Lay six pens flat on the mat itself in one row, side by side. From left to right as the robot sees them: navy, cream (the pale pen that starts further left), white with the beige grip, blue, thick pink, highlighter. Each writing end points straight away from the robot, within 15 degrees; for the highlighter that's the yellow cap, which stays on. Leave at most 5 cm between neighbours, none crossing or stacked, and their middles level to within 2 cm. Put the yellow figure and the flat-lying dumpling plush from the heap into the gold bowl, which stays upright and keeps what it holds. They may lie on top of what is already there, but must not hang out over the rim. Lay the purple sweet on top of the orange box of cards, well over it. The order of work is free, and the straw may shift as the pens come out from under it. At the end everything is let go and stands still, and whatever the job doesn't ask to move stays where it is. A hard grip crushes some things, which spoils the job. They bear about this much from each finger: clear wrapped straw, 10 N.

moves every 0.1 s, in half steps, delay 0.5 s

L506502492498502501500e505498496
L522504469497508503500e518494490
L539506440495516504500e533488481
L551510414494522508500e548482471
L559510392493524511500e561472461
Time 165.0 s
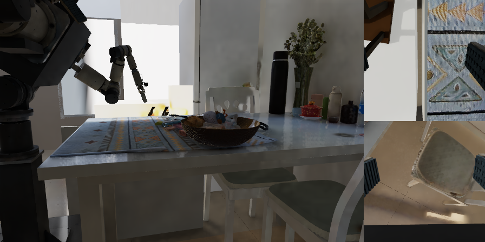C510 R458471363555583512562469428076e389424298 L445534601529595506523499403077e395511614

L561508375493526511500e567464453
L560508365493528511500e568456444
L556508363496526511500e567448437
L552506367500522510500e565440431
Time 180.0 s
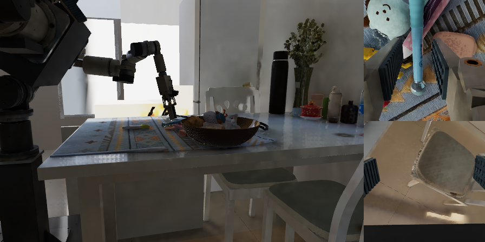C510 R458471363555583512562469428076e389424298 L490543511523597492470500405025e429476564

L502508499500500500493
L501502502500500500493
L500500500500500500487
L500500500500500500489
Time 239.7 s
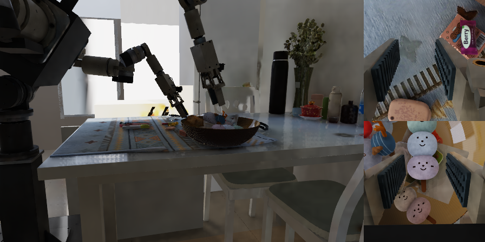C510 R527518436532594510530500405036e468420379 L505538503549587490475503403031e429476563

L463496647495494525500e492488569
L465494614491498520500e490488554
L469494579491500515500e492490540
L481496544496500508500e495494522
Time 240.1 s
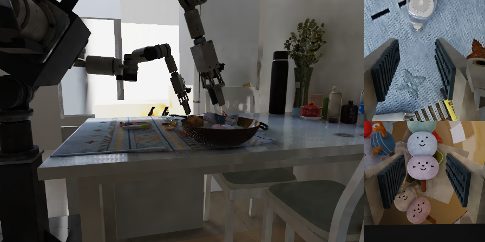C510 R527518436532594510530500405036e468420379 L506540549528596503482508402031e430473579

L494498515e498498507
hold
hold
hold
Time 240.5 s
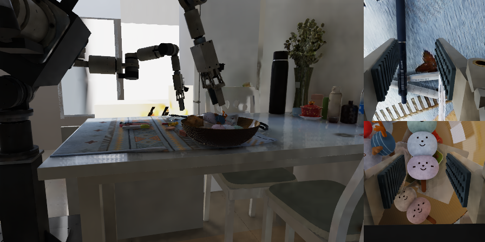C510 R527518436532594510530500405036e468420379 L499539573513599499483501401031e428471590

hold
L502512499
L503524500
L503526500
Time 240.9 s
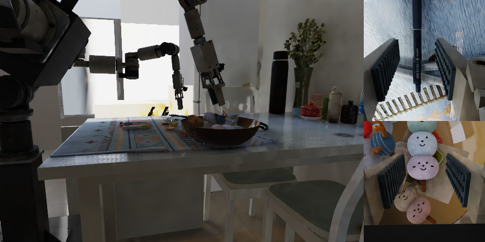C510 R527518436532594510530500405036e468420379 L497539577511599498483500401031e428471593

L503526500
L503528500
L500522500
L500514500
L503514500
L502514499
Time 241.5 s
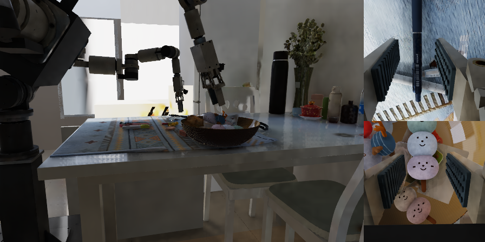C510 R527518436532594510530500405036e468420379 L498544577511599498483500401031e428473592

L500514500
L500508500500502500493
L500502500500502500493
L500500500500500500486
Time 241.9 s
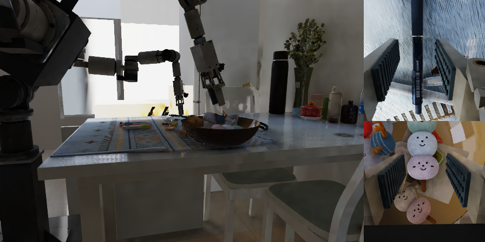C510 R527518436532594510530500405036e468420379 L499548577511599498483500401031e428475591

L500500500500500500486
L500500500500500500488
L500500500500500500491
L500500500500500500493
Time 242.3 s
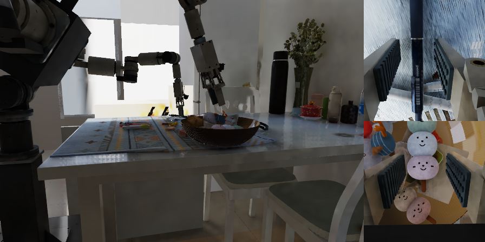C510 R527518436532594510530500405036e468420379 L499550576511599498482500402026e428476590

L500500500500500500494
L500500500500500500495
L500500500500500500495
L500490500
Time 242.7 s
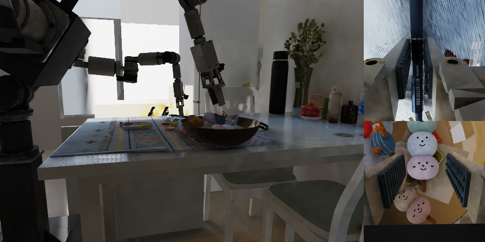C510 R527518436532594510530500405036e468420379 L499550577511599498482500402010e428476590

L500480500
L500474500
L500472500500500497492
L502474499
L501474502499498498492
L500472500499498496492
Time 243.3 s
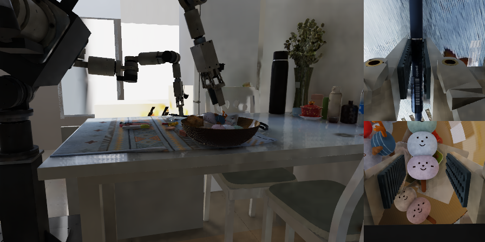C510 R527518436532594510530500405036e468420379 L499548577511599498482500402009e428475591

L500472500
L501472502
L502478499
L502492499
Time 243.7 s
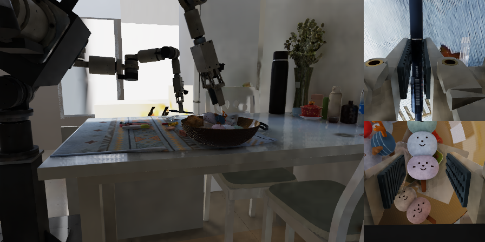C510 R527518436532594510530500405036e468420379 L499542577512599498483500401009e428472593

hold
hold
hold
L499500498e498502507
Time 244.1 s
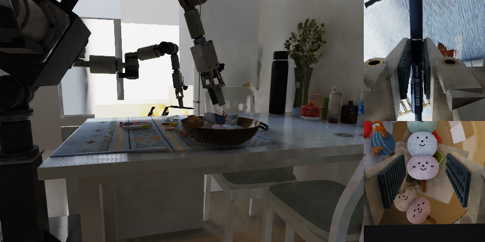C510 R527518436532594510530500405036e468420379 L499537576513599498483500401009e427470594

L492502494e496506508
L486504486500496500492e496508511
L477508478501494502492e496510511
L470510473501494504492e495512509
L463510468500494503492e493512511
L456512466501492502492e491516518
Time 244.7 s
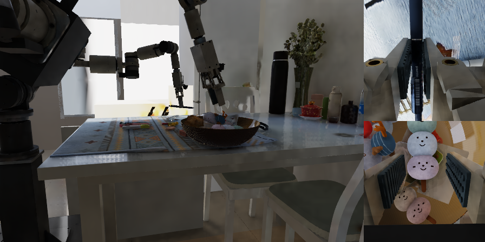C510 R527518436532594510530500405036e468420379 L498537576514599498483500401009e427470595

L449514467503490503492e491516515
L444512466503490503492e490518513
L439512467503490500492e490520516
L433512469503490500492e487520519
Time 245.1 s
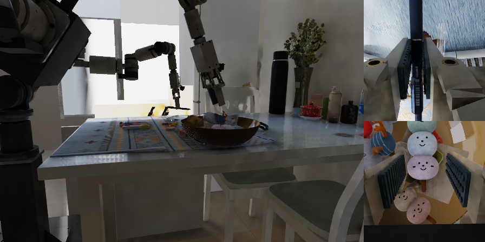C510 R527518436532594510530500405036e468420379 L491538570512599499488500401009e426473597

L429510473502488499492e488518517
L428510476500488497492e487520519
L428508479502490499492e487520516
L428506481502488496492e487518513
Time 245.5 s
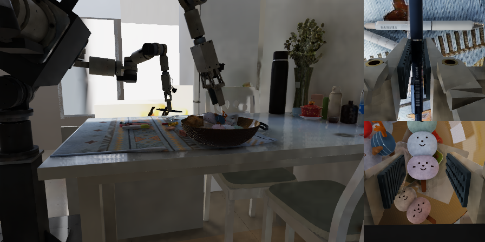C510 R527518436532594510530500405036e468420379 L479541562511599502496502400009e424476601

L429506486501488494492e486518517
L433504490499490496492e486516514
L438502494498490494492e486516514
L442502496498490494492e487514513
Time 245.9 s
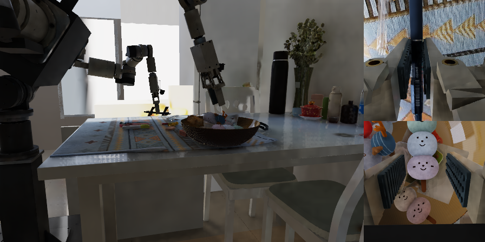C510 R527518436532594510530500405036e468420379 L463543557511599504506504400009e421481604

L449502498497492497492e489512512
L458500499497494497492e490510510
L464500501497496497492e491508508
L474500500497496497492e492506506
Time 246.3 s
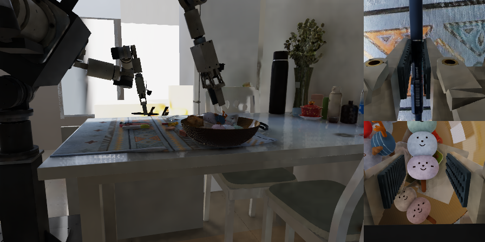C510 R527518436532594510530500405036e468420379 L448543554516599505515503401009e418484607

L484500500e498500504
L489504493e509452524
Le518424537
Le518424537
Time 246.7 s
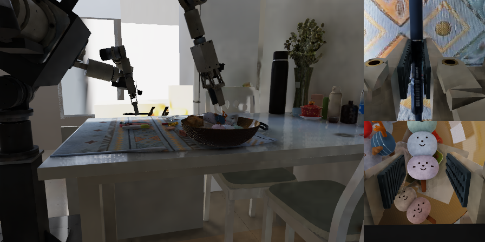C510 R527518436532594510530500405036e468420379 L439543554518598504520500402009e416489608

Le516426536
Le516426536
L499512498e491520495
L500524500e484530493
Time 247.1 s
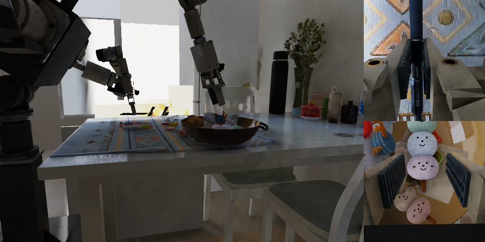C510 R527518436532594510530500405036e468420379 L437543554519598504521500402009e413497605

L497528500
L497518500
L498512501
L500512500e488522492
L500512500e487526487
L499514498
